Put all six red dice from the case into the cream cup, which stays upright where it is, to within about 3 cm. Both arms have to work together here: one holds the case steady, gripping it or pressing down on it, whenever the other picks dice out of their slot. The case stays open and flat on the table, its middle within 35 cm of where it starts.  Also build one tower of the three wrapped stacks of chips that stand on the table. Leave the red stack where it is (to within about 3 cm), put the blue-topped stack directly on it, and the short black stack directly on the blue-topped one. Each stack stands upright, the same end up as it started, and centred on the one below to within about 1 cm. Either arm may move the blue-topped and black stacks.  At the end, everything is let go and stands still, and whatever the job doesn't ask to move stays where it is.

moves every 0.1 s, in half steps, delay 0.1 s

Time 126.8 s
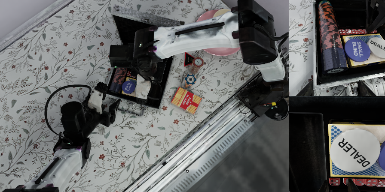C577 R500686312504600499403504522025 L468685293542554573589488457062

R464486511502502515500 L498510493
R476492508502500510500 L498510493
R489500503 L498510493
R499506501 L498510493
R500506500 L498510493
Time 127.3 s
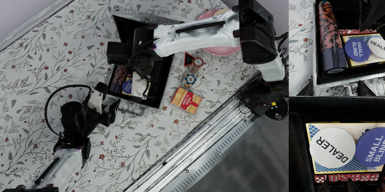C577 R495685313498600501403498523025 L468685293542554573589488457062

L498510493
L497510492
R503502500 L498510493
R506502500 L497510492
R506502500 L498510493
R503502500 L498510493
R503502500 L498510493
R503502500 L498510493
L498510493
L498510493
L497510492
L498510493
R503500500498502493500 L498510493
R504498501499504489500 L498510493
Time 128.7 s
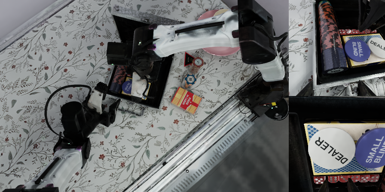C577 R495685313498600501403498522025 L468685293542554573589488457062

R503496500498506485500 L498510493
R504488501499508483500 L498510493
R508490500499508486500 L498510493
R513496498498506490500 L498510493
R515502498498506493500 L498510493
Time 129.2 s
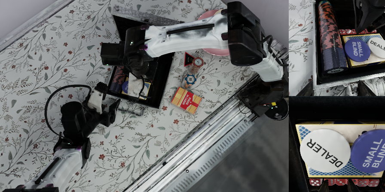C577 R494686314504600500403504523025 L468685293542554573589488457062

R513506498500506494500 L498510493
R511510499498506496500 L498510493
R511514497498506496500 L498510493
R511514497498504496500 L498510493
R510514498498504496500 L498510493
R510512498498504496500 L498510493
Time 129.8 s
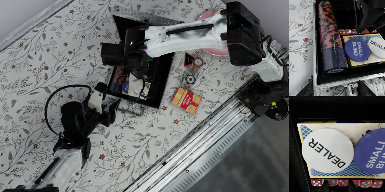C577 R494687314505600500403505524025 L468685293542554573589488457062

R511512497498504496500 L498510493
R511512497498504496500 L498510493
R510512498498504496500 L498510493
R510512498498504496500 L498510493
R510512498498504496500 L498510493
R510512498 L498510493
R510512498 L498510493
R510512498 L498510493
R510512498 L498510493
R510512498 L498510493
R507512498500504497505 L498510493496498499490
R504514498500504497505 L498510493
R504514498500504503500 L498510493496498499490
R504514498500504506500 L498510493
R503516500502502510500 L498510493
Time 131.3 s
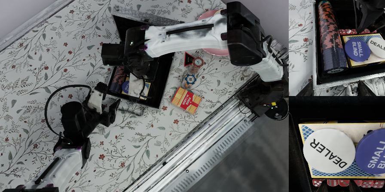C577 R495687314505600500403504525029 L468685293542554573589488457062

R500516500501502511500 L498510493496498499490
R500514500500502508500 L498510493496498499490
R500514500 L498510493
R503514500500502500505 L498510493496498499490
R503514500501502499505 L498510493496498499490
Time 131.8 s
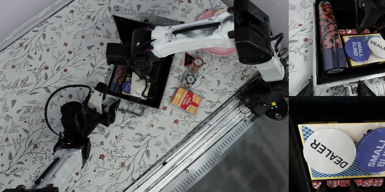C577 R495687314499600500403499525029 L468685293542554573589488457062

R503514500 L498510493496498499490
R503514500 L498510493496498499490
R503514500 L498510493
R503514500 L498510493496498499490
R501514501 L498510493496498499490
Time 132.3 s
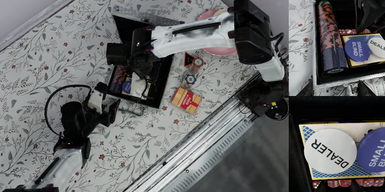C577 R495687314499600500403499525033 L468685293542554573589488457062

R501514501 L497510492496498499490
R501514501 L498510493496498499490
R503514500 L498510493496498499490
R503514500 L498510493496498499490
R501514501 L498510493496498499490
R501514501 L498510493496498499490
R503514500 L498510493496498499490
R503514500 L498510493494498498490
R500514500501502501500 L498510493494498498490
R499516501 L498510493496498499490
R499516501502502504500 L498510493496498499490
R497516503500502506500 L498510493494498498490
R492516503500502506518 L498510493496498499490
R488516505500502503518 L498510493496498499490
R495516503500500497513 L498510493496498499490
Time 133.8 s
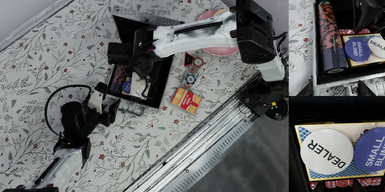C577 R493687314495600500403495526044 L468685293542554573589488457062

R507516501501500490500 L498510493494498498490
R511516499501500487500 L498510493494498498490
R514514499499500486500 L498510493496498499490
R518514500499500483500 L498510493496498499490
R521514500499500483500 L498510493496498499490
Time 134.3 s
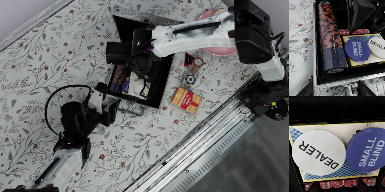C577 R493687314495600500403495526051 L468685293542554573589488457062

R520514499499500483500 L498510493494498498490
R520514499499500486500 L498510493494498498490
R520514499499500486500 L498510493496498499490
R520514499501500487500 L498510493496498499490
R520514499501500487500 L498510493494498498490
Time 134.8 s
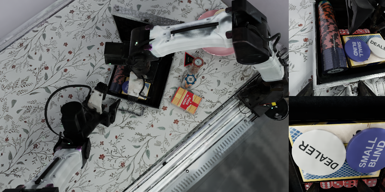C577 R493687314497600500403497526051 L468685293542554573589488457062

R520514499499500489500 L498510493494498498490
R520514499499500489500 L498510493494498498490
R520514499499500489500 L498510493494498498490
R520514499499500489500 L498510493494498498490
R520514499501500490500 L498510493496498499490
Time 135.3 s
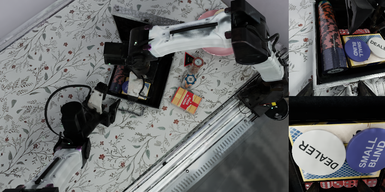C577 R493687314498600500403498526051 L468685293542554573589488457062

R520514499501500490500 L498510493496498499490
R520514499501500490500 L498510493494498498490
R520514499501500490500 L498510493494498498490
R524514500501500487500 L498510493494498498490
R528514498501498484500 L498510493494498498490
R530514500501498484500 L498510493494498498490
R531514498499498486500 L498510493494498498490
R531514498499500486496 L498510493494498498490
R533514500499500486500 L498510493494498498490
R534514498499500486494 L498510493494498498490
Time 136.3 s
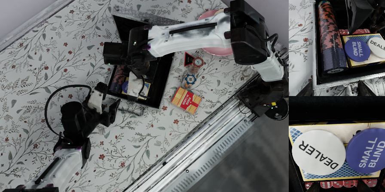C577 R492687314499600500403499526049 L468685293542554573589488457062

R535514497499500486500 L498510493494498498490
R537514498499500486495 L498510493494498498490
R538514496499498486500 L498510493494498498490
R535514497499498486500 L498510493494498498490
R535514497499500486500 L498510493494498498490
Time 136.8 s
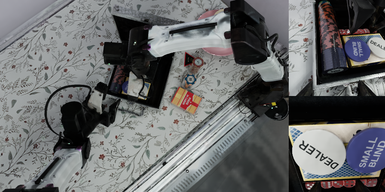C577 R493687314499600500403499526045 L468685293542554573589488457062

R535514497499500486500 L498510493494498498490
R535514497499500486500 L498510493494498498490
R535514497499498486500 L498510493494498498490
R535514497499498486500 L498510493494498498490
R535514497499498486500 L498510493494498498490
R535514497499500486500 L498510493494498498490
R535514497499500486500 L498510493494498498490
R535514497499500486500 L498510493494498498490
R535514497499498486500 L498510493494498498490
R535514497499498486500 L498510493494498498490
R535514497499498486500 L498510493494498498490
R535512497499500486500 L498510493494498498490
R535508497499500486500 L498510493494498498490
R535506497499500486500 L498510493494498498490
R535502497499500486500 L498510493494498498490
R535502497499500486500 L498510493494498498490
R535504497499500486500 L498510493494498498490
R535504497499500486500 L498510493494498498490
R535504497499500486500 L498510493494498498490
R535504497499500486500 L498510493494498498490
R535504497499500486500 L498510493494498498490
R535504497499500486500 L498510493494498498490
R535504497499500486500 L498510493494498498490
R535502497499500486500 L498510493494498498490
R535504497499500486500 L498510493494498498490
R535504497499500486500 L498510493494498498490
R535504497499500486500 L498510493494498498490
R535504497499500486500 L498510493494498498490
R528506498500500492504 L498510493494498498490
R520506499501500496500 L498510493494498498490
R511508499501500501500 L498510493494498498490
R499510501502500507500 L498510493494498498490
R504510498502500507475 L498510493494498498490
R510510498502500507475 L498510493494498498490
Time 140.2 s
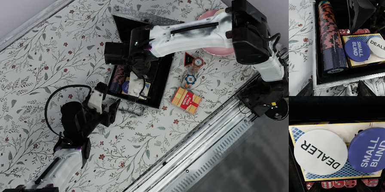C577 R493687314497600500403498526046 L468685293542554573589488457062

R518510495500500506480 L498510493494498498490
R510512495502500510500 L498510493494498498490
R505516497503500505500 L498510493494498498490
R504520498 L498510493494498498490
R504524498503500497500 L498510493494498498490
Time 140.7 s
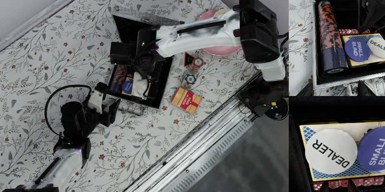C577 R495687313495600499404495526025 L468685293542554573589488457062

R506530500502500494500 L498510493494498498490
R505530497502500494490 L498510493494498498490
R507530498502500494490 L498510493494498498490
R507530498502500494491 L498510493494498498490
R503530500 L498510493494498498490
R500530500 L498510493494498498490
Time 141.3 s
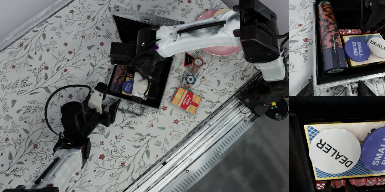C577 R496687313496600499404496526017 L468685293542554573589488457062

R500530500 L498510493494498498490
R499530499 L498510493494498498490
R499530499 L498510493494498498490
R500530500 L498510493494498498490
R499530499 L498510493494498498490
R499530499 L498510493494498498490
R499530499 L498510493494498498490
R499528499 L498510493494498498490
R500528500 L498510493494498498490
R500530500 L498510493494498498490
R494528500502500494500 L498510493494498498490
R489526501502500491500 L498510493494498498490
R486524501501500487500 L498510493494496498490
R486524501502498486500 L498510493494498498490
R482522502502498486500 L498510493494498498490
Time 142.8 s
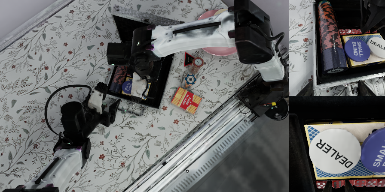C577 R496687313502600498404502526016 L468685293542554573589488457062

R476522503502498489500 L498510493494496498490
R476518503 L498510493494498498490
R476514503 L498510493494498498490
R476512503503498508500 L498510493494498498490
R476508503505498510500 L498510493494498498490
